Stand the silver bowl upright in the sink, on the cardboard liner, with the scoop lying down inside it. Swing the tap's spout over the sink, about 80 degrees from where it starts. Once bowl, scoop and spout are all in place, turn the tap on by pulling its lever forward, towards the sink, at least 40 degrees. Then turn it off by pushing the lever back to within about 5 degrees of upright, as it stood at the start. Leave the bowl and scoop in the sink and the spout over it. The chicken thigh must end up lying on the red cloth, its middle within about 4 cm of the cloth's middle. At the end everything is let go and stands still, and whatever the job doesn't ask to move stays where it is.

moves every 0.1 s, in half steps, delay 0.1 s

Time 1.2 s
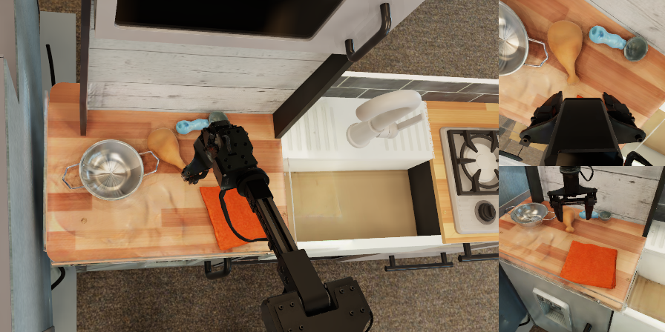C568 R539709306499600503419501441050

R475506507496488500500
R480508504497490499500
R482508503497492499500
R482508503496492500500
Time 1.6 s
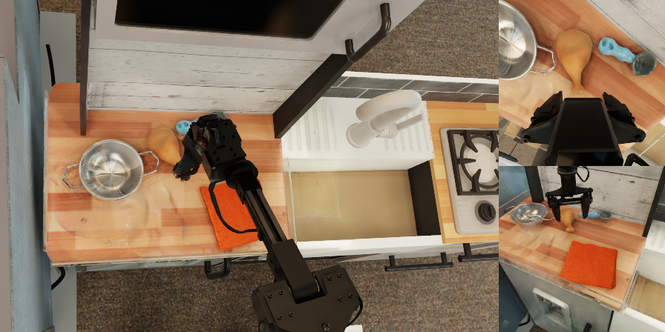C568 R536710308498600502423500436050

R482508503496492502500
R482508503498492501500
R486504502499494498500
R489500500
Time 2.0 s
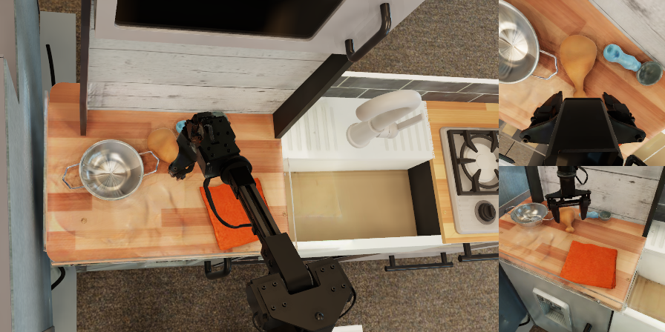C568 R534712308498600500426498433050

R492496501
R492496501
R492496501
R496498500
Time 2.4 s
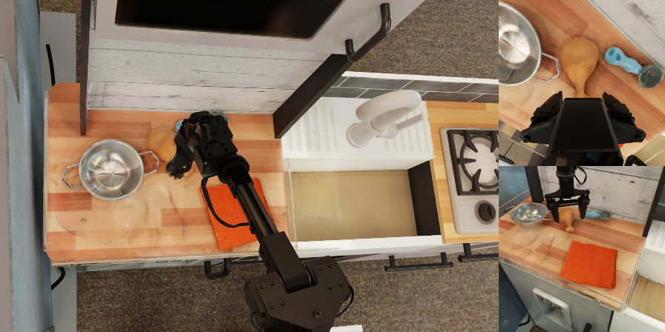C568 R533712309498600500426499433050

R497498499
hold
hold
hold
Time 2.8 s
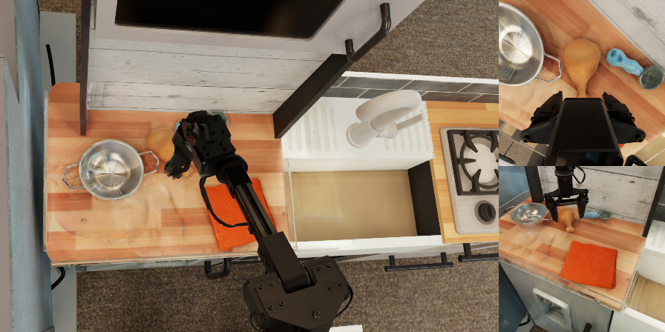C568 R533712309498600500426498432050

hold
R499518498
R497536499
R499542498
R499540498
R501526497
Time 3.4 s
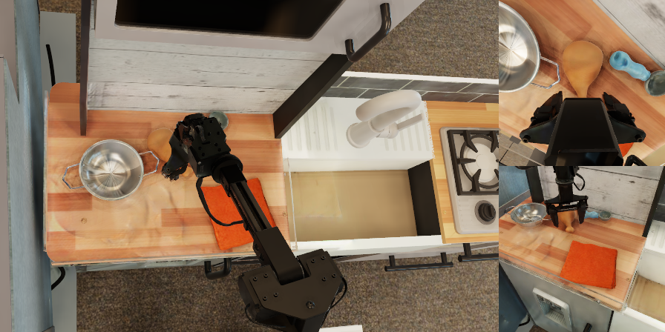C568 R533718309498600500427498432050

R501512497
R500504500
hold
R500508500
R500514500
